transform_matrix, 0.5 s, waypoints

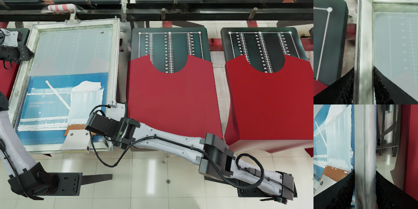R 226 204 28, 38 43 -82, 1 -89 -46, 41. L 578 640 17, 55 -2 -84, 4 -100 5, 35. Camera 49 2 714, 36 1 -93, 1 -100 -1
right matrix: 0.927 0.010 0.376 0.226 -0.165 -0.887 0.430 0.204 0.338 -0.461 -0.821 0.028; gripper: 0.041
left matrix: 0.835 0.041 0.549 0.578 0.061 -0.998 -0.019 0.640 0.547 0.049 -0.835 0.017; gripper: 0.035

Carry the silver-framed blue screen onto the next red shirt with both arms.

right matrix: 0.917 0.015 0.398 0.227 -0.174 -0.884 0.435 0.202 0.358 -0.468 -0.808 0.035; gripper: 0.000
left matrix: 0.813 0.025 0.581 0.582 0.043 -0.999 -0.018 0.636 0.580 0.039 -0.813 0.023; gripper: 0.000
